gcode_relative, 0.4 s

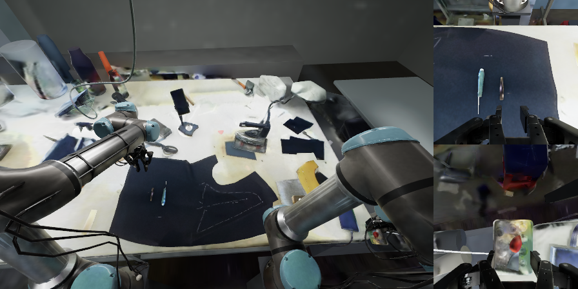R 155 -767 20, 0 0 -100, 16 99 0, 58. L 463 287 144, -38 0 -93, 0 100 0, 32. Camera -51 -59 907, 65 -3 -76, -6 -100 -1

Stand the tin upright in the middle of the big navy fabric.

T1 G91 G1 X25.5 Y79.3 Z41.6 A0.0 B0.0 C0.0 S18.6
T2 G91 G1 X0.0 Y0.0 Z0.0 A0.0 B0.0 C0.0 S31.6
